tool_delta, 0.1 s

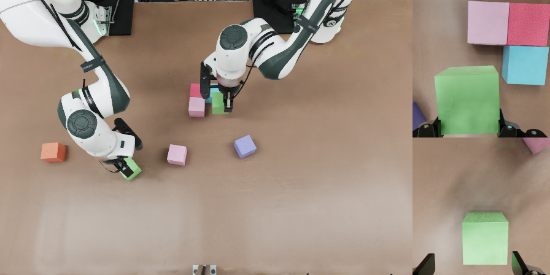R -316 948 236, -4 100 -2, 69 1 -73, 88. L 67 910 458, 1 100 1, 3 -1 100, 59. Camera 1034, -1 94 33, 100 1 0

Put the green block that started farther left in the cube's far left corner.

R508517510499505501501 L503498494500502503460
